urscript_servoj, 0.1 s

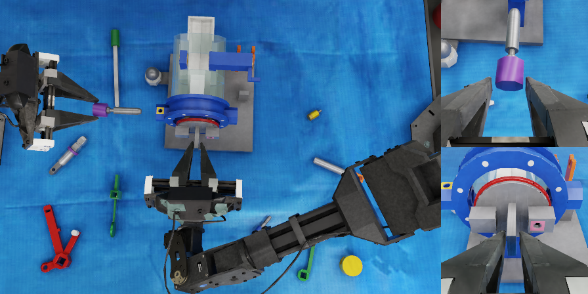R joints 24 54 -27 -65 105 123, -22 22 107, 97 -2 -25, -2 -100 0, 7. L joints 22 -23 79 39 -28 -25, 43 198 108, 2 -85 -52, -100 -3 0, 22. Camera -168 -2 809, 21 -2 -98, 1 -100 2
servoj([0.4242, 0.9422, -0.4691, -1.1281, 1.8284, 2.1517]) # right
rq_move(224) # right
servoj([0.3866, -0.4082, 1.3817, 0.6845, -0.4937, -0.4377]) # left
rq_move(157) # left

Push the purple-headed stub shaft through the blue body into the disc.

servoj([0.4221, 0.9325, -0.4596, -1.1245, 1.8163, 2.1506]) # right
rq_move(255) # right
rq_move(255) # left
